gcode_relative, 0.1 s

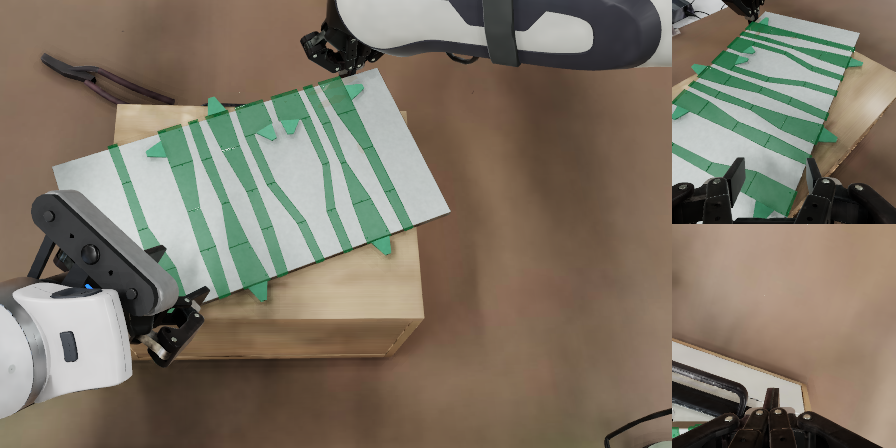R 495 -92 202, -3 1 -100, 37 -93 -2, 0. L 209 89 267, 50 -45 -74, -68 -73 0, 57. Camera 0 1 917, 38 -10 -92, -2 -100 10

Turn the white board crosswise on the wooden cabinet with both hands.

T1 G91 G1 X-2.5 Y-2.3 Z0.4 A0.0 B0.0 C-0.4 S0.3
T2 G91 G1 X0.0 Y0.0 Z0.0 A0.0 B0.0 C0.0 S55.9
